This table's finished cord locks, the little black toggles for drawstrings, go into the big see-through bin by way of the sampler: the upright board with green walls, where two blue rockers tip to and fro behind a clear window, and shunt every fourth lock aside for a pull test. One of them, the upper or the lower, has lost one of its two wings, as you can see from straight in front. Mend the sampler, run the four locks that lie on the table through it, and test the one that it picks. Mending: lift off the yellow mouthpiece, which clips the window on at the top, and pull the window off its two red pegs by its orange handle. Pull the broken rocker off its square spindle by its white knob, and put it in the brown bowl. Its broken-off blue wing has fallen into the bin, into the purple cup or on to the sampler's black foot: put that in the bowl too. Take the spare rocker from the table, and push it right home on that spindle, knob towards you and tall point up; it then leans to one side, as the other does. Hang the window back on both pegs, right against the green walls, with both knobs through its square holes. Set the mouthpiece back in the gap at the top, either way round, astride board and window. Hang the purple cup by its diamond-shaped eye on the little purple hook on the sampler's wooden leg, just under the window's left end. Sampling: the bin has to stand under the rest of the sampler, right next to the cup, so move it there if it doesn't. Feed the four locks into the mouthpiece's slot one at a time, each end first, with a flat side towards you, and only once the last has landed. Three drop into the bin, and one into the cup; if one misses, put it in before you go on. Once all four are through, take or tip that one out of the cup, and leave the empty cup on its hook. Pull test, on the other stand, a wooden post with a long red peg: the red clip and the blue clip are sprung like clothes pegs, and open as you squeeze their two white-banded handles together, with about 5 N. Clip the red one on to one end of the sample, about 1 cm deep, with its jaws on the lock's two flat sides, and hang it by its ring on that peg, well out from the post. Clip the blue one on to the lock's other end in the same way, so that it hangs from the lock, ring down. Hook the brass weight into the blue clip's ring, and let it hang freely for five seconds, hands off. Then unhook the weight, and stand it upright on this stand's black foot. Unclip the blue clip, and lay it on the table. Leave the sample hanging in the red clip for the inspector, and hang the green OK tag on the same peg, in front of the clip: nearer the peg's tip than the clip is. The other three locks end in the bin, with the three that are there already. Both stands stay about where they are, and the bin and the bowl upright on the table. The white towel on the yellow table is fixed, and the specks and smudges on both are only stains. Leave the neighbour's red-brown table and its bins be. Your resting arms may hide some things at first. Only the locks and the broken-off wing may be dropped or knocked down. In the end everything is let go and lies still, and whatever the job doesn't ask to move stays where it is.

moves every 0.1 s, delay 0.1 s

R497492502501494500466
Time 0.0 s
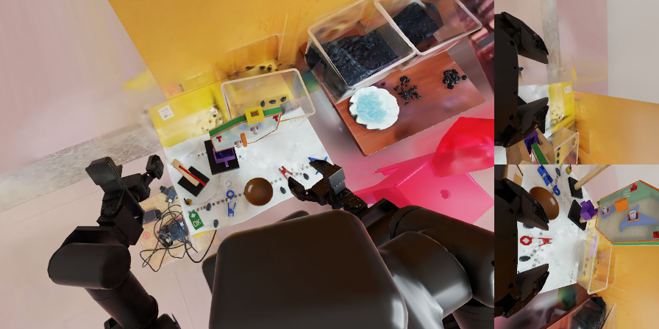C575 R543702297453559566582500558083e614630188 L418669297477559578596499529082e446660182

R494484505502488501467
R493474510503484501470e535494531
R492470512503483501483e537494537
R491464517503481500500
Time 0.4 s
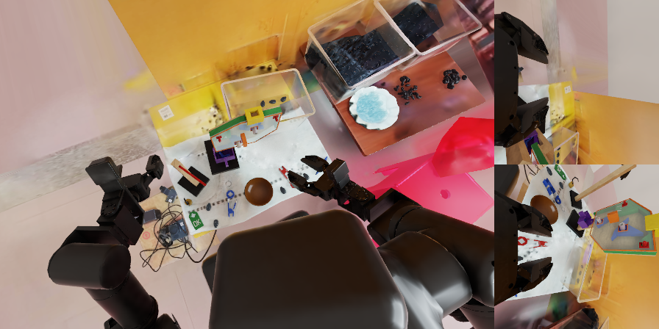C575 R540696298441557557570501571052e622629195 L418669297477559578596499529082e446660182

R492460520502481501500
R492453526502481501500
R493452528501481501500
R492448531501481501500
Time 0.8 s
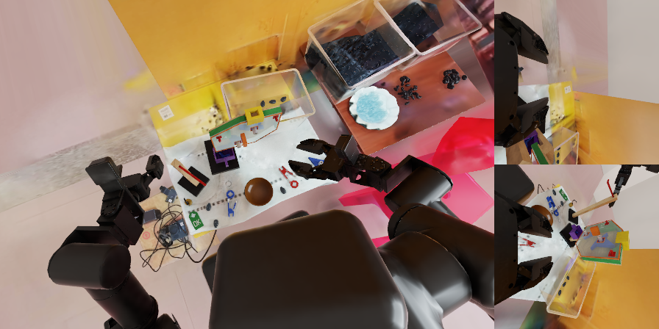C575 R535680304426556537547503588050e631630213 L418669297477559578596499529082e446660182

R493447533501482501500
R492448534501482501500
R491450532500482501500
R488453528501482501500
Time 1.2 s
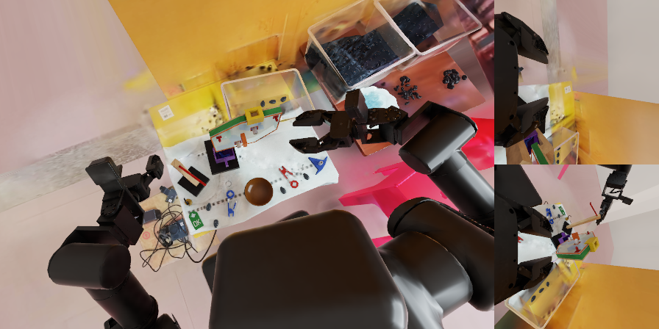C575 R531660314417554513520506598050e636629240 L418669297477559578596499529082e446660182

R484456525501483502500
R476463515502482502500
R471469509503482502500
R474481502502486502500
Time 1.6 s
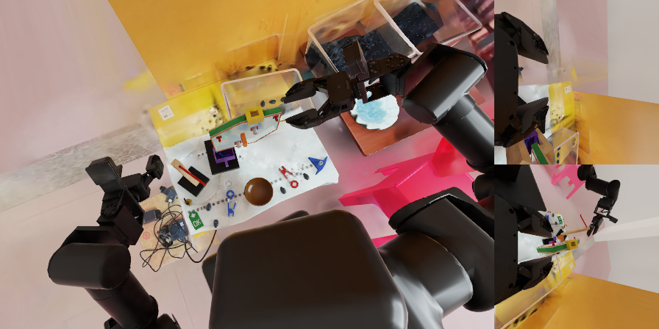C575 R523643320415552492493504600050e635619265 L418669297477559578596499529082e446660182

R483491501502492501500
R487496498501494501500
R489495498501495501500
R492497499501496500500
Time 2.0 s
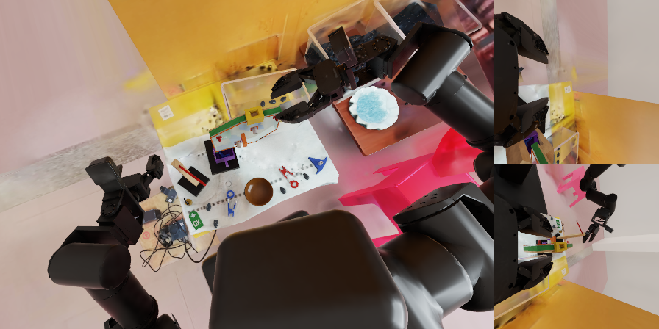C575 R516639320415550482480502598050e632613275 L418669297477559578596499529082e446660182

R493497499501497500500
R493497500501497500500
R493497500500497501500
R494497500500497501500
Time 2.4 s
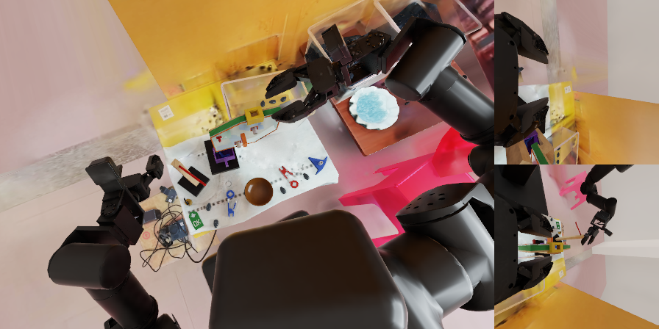C575 R513637319416550479476500597050e630613278 L418669297477559578596499529082e446660182

R496498500
R498499501
hold
hold
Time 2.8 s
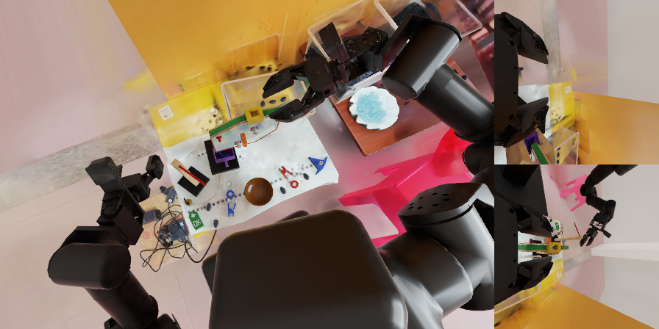C575 R511636319416550477473500596050e629614280 L418669297477559578596499529082e446660182

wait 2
R494509499
R490515497501501500500
R489516496
R494509496
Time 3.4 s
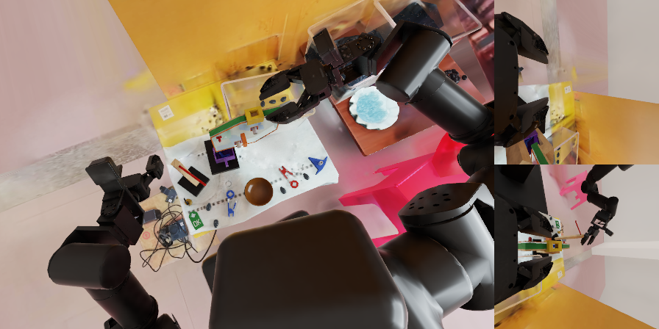C575 R509640319416550478475499597050e627616280 L418669297477559578596499529082e446660182

R493506496
R491504498
R491504496
R492503497
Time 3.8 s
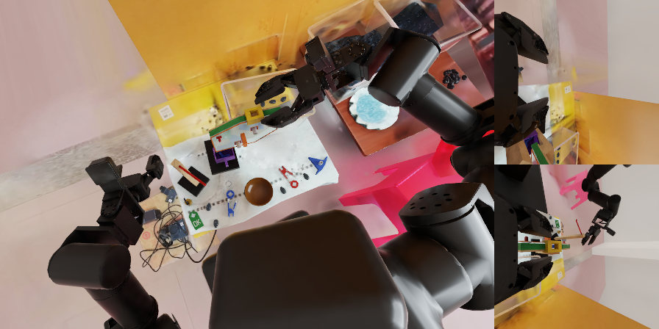C575 R506643318416550478474499597050e626619281 L418669297477559578596499529082e446660182

R493503497
R493504497
R493504497
R495503497
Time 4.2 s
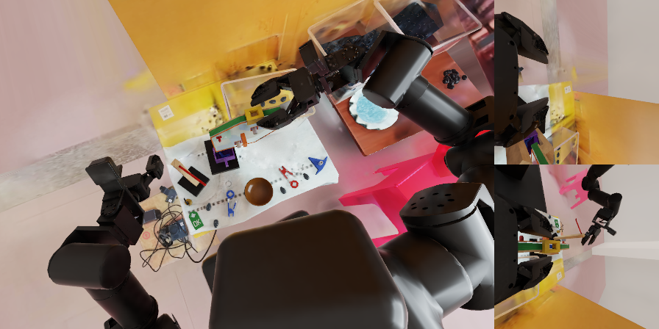C575 R504644318416550478474499597050e624620281 L418669297477559578596499529082e446660182

R497501498
hold
hold
hold
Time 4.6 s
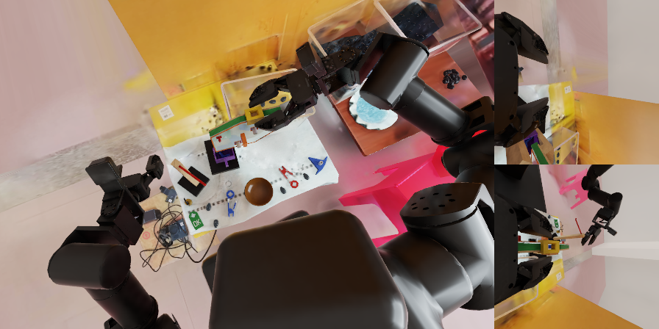C575 R502645317416550478474499597050e623621282 L418669297477559578596499529082e446660182

hold
R500499500500500500477
R500499500500500500477
R500500500500500500481
R500500500500500500492
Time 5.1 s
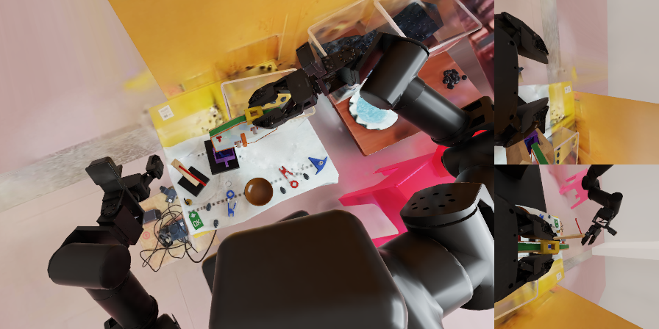C575 R502645317416550478474499597033e623621282 L418669297477559578596499529082e446660182

R500500499500500500494
R500500499500500500494
R500500500500500500494
R500489500500500501504
R500478499
R507470496500500500500
R514470493501500498500
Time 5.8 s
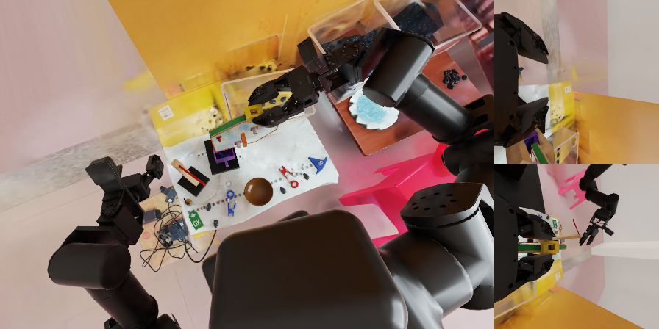C575 R503640316416549478475500597033e624619282 L418669297477559578596499529082e446660182

R523483488501500497500
R529497483501500497500
R531504481501500496500
R530507480500501497500
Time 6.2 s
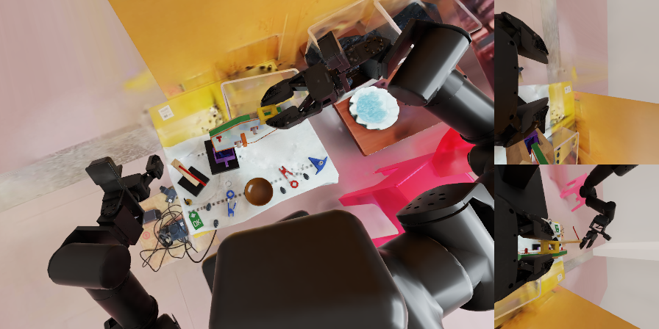C575 R512635311418553478475500597033e631613277 L418669297477559578596499529082e446660182

R530510480500502497500
R529513480500502497500
R522520482500503499500
R516528484499504500500
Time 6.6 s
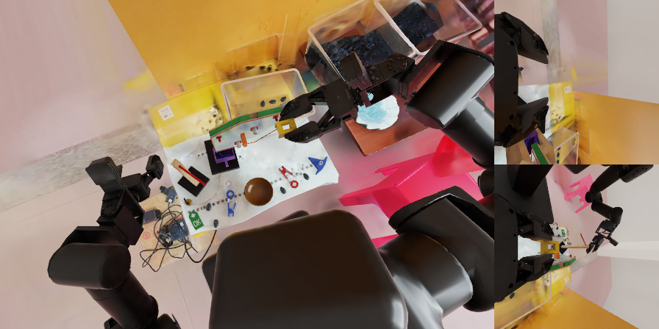C575 R523639304420556481477500597033e636618263 L418669297477559578596499529082e446660182

R514531483499504501500
R508532486499504502500
R503535488499505502500
R501537490498505502500
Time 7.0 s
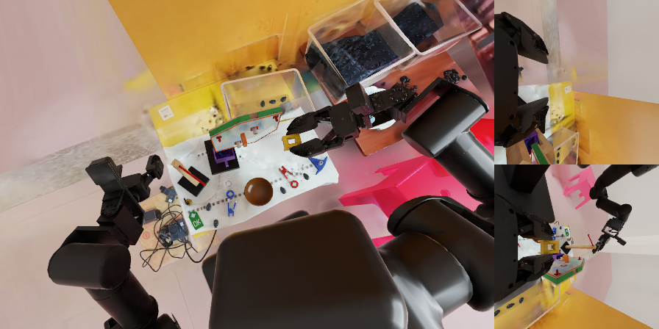C575 R528652300417555487484500599033e637626248 L418669297477559578596499529082e446660182

R499537490498504503500
R498538494498504502500
R497539494498504502500
R495538496498503502500
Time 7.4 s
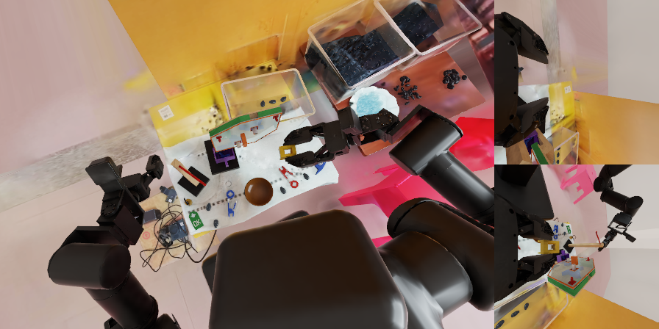C575 R527666297415552492490499600033e637629238 L418669297477559578596499529082e446660182

R494539498498502502500
R493538501
R491537504
R489536506
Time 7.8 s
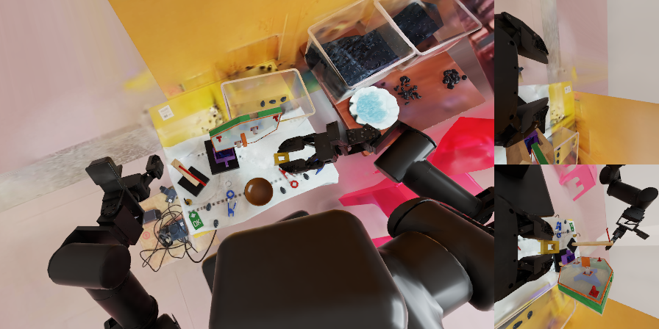C575 R524681297414550493492500600033e634633237 L418669297477559578596499529082e446660182

R489535507
R488534508500499501500
R487534510
R486534511499499500500
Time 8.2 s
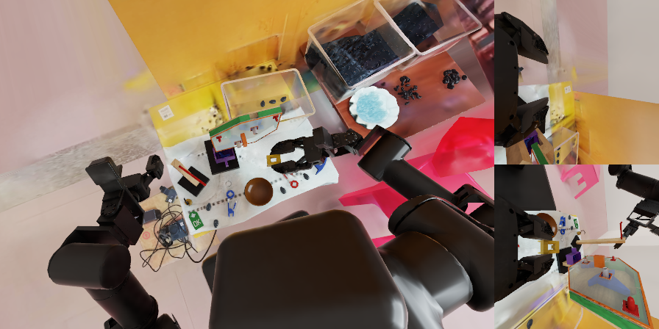C575 R519695301414550493492500600033e628639242 L418669297477559578596499529082e446660182

R486533511499498500500
R486533512500498500500
R488531511500498500500
R492520507
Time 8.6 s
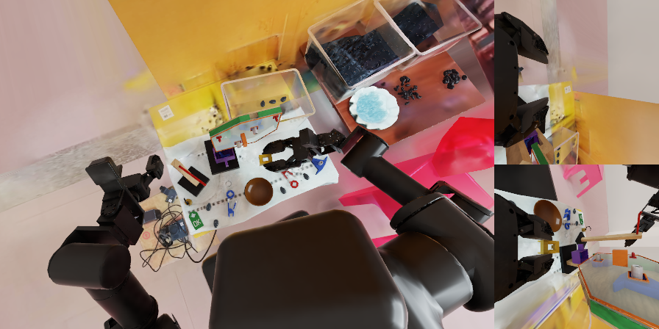C575 R514708305414550491489500599033e620646247 L418669297477559578596499529082e446660182

R497517504
R498518502
R499519501
R499514501
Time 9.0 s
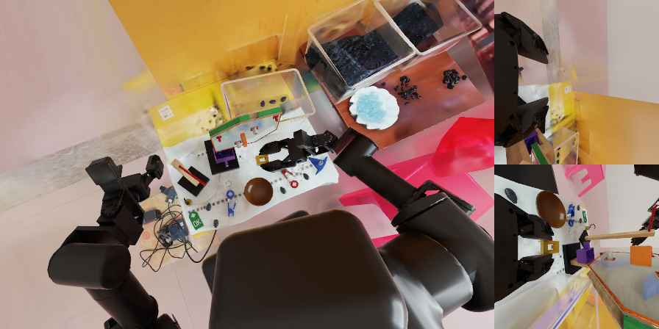C575 R512715307414550490489500599033e615650249 L418669297477559578596499529082e446660182

R500511501
R500510501
R500509501
R500508501
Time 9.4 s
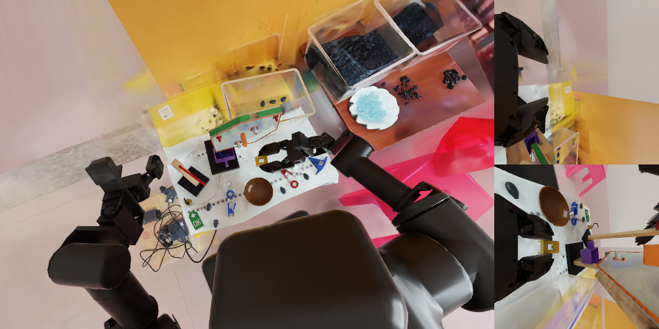C575 R511719307414550490489500599033e613651250 L418669297477559578596499529082e446660182

R500508500
R500507500
R500505500
hold
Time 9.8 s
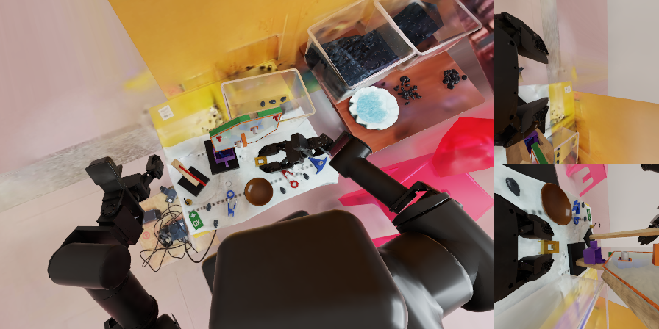C575 R511722307414550490489500599033e611652250 L418669297477559578596499529082e446660182

hold
hold
hold
R500500500500499500517 L508504488503503501460
R500500500500499500516 L515509476505507503460
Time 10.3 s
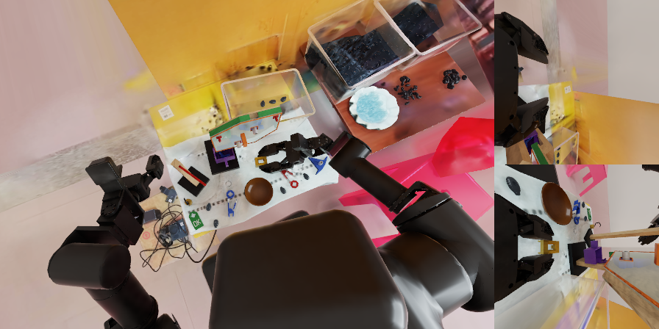C575 R511722307414550490488500599034e611652250 L418668297478557579596498529081e446659180

R500500500500500500514 L514514475502506503460
R509490501500500499506 L515515474502506502462
R516480502 L519512473505507502479
R516479504 L516515472503506502488
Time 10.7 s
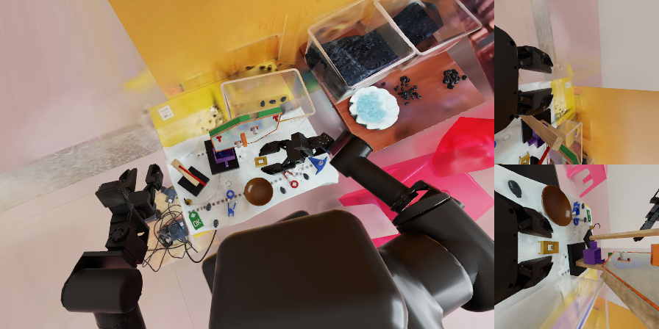C575 R512721307414550489488501599048e612652251 L423670290482551584598500521039e445655161

R518481504500505498500 L520516475503504503500
R524481506499510497500 L524513477506504504500
R519485504500508497500 L524514481503504501500e509478468
R519488506500511496500 L525516485502502501500
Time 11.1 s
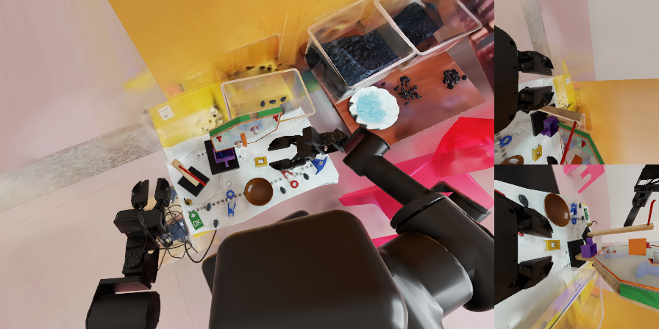C575 R520713309415552495495501600048e620646247 L430674281485543589599503514027e450645141

R524486509499516495500 L529513489506500503500
R518490505499510496500 L525513491503501501500
R517489505499510496500 L525514494502499500500
R523487509499515495500 L527509498505498502500
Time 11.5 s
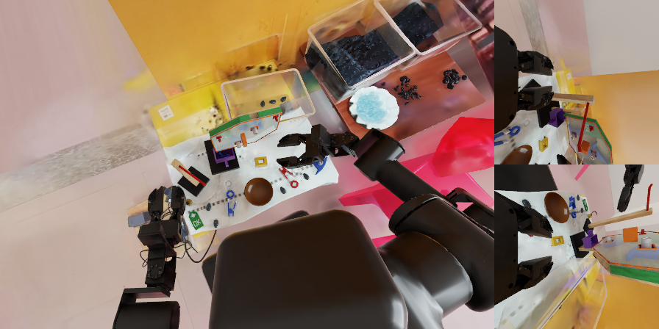C575 R528708313419557509513502599048e627641240 L440678276485537592599506514027e455640133

R526484510499517494500 L536513499505498501500
R525485509499516494500 L534513501505497501500
R523485509499514495500 L532511504505496501500
R522486509499513496500 L530510506505496500500
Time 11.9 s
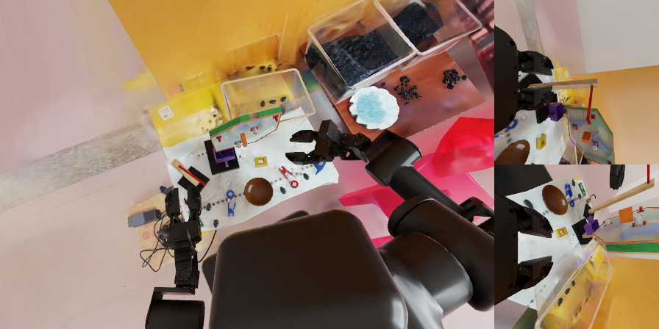C575 R538703317428564526535502594048e629639233 L452682276480529594598508518027e462642133

R521487511499512496500 L528509507505497500500
R520488511499511496500 L526510507505498501500
R519488511499510496500 L524511508505498501500
R518489510499509497500 L523511509505498500500
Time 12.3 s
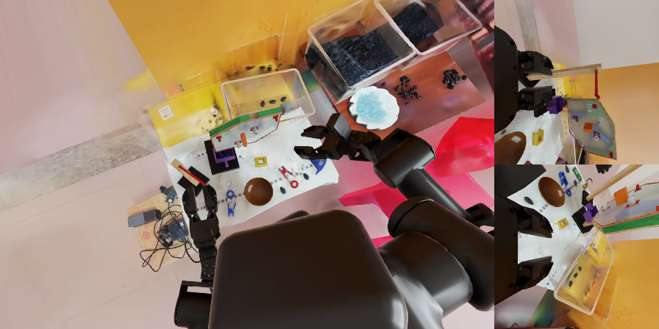C575 R546699321437569536550501586048e629638229 L462686279475522594597508523027e469646136

R517489511500508497500 L521510510505499500500
R516489512500508498500 L519510510505499500500e500512516
R515489512499507498500 L516510510504499500500e495513517
R515490512499507498500 L516510511504501500500
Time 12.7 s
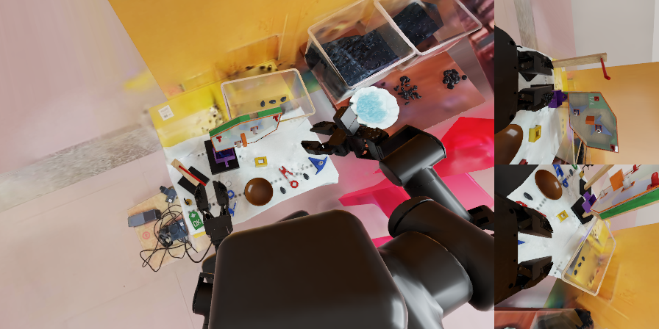C575 R553696325444572541560501580048e628640228 L469690282473516595596506526027e472650142

R514490512500506498500 L514510511505501500500
R513491511499506499500 L513511511504500500500
R512491511499505499500 L512511511504500500500e495511520
R512491511500505498500 L511509511504500500500e490511521
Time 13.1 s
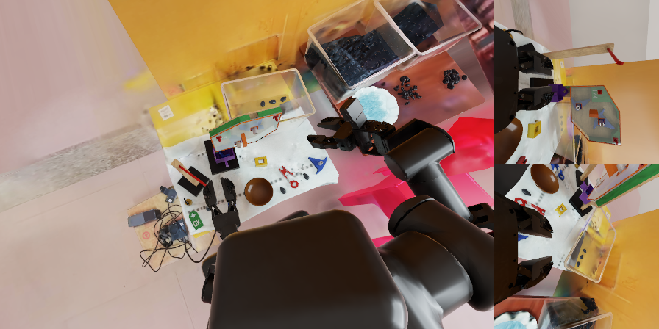C575 R558693328449574544567501575048e627641230 L475695286473510596596504526027e473654148

R511492510500505498500 L510509511504501500500
R510492509499505499500 L510508510504501500500
R510492508499504499500 L509509509503500500500
R510492509500504499500 L508508509503500500500e493508519
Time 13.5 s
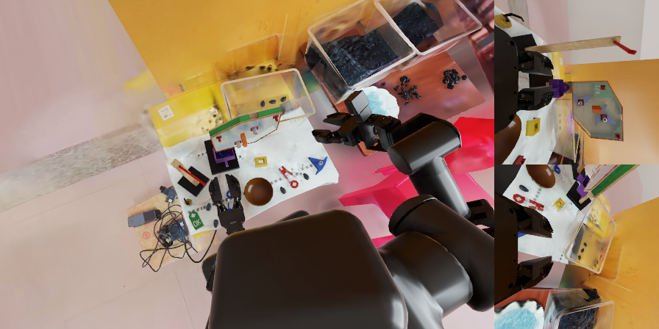C575 R563691332454576546571501570048e625643232 L478699289474505596596503526027e471658156

R507495506 L505504506e488506515
R505496505500502499500 L505503506502502500500
R506497504499503499500 L506504505
R506496505 L505505505502500500500
